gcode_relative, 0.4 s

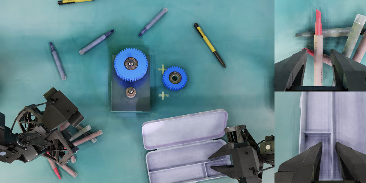R -174 -204 16, -13 67 -73, 98 19 -1, 16. L -91 175 24, 27 -24 -93, -69 -72 -1, 29. Camera -160 5 804, 21 -2 -98, 0 -100 2

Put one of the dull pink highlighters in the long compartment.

T1 G91 G1 X0.0 Y0.2 Z0.9 A0.0 B0.0 C0.0 S15.9
T2 G91 G1 X-0.7 Y-0.2 Z0.9 A-0.1 B0.1 C-0.3 S0.0
